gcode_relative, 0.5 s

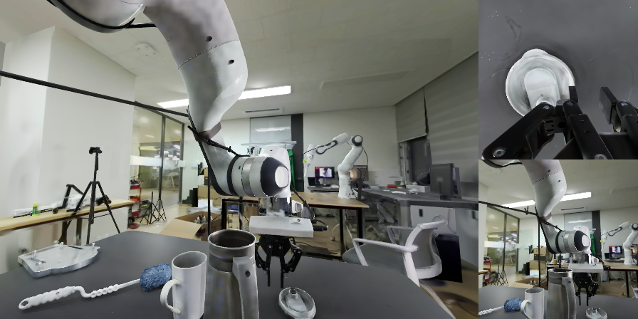R 646 -176 64, -2 -1 -100, -23 97 0, 29. Camera 190 -279 344, 91 42 8, 42 -91 1

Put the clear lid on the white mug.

G91 G1 X2.0 Y-4.4 Z-5.8 A-0.1 B0.4 C0.8 S28.8
